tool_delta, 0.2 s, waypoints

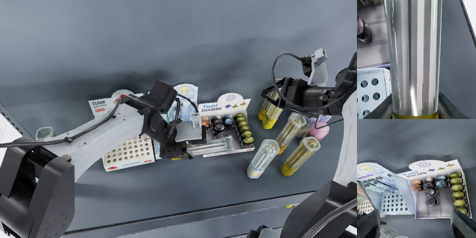R 242 441 388, -47 62 63, 84 52 12, 66. L 30 600 324, 60 80 -2, -2 0 -100, 35. Camera 708, 0 81 59, 100 0 0

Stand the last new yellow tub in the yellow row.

R463454489520492534500 L555478468503532480465
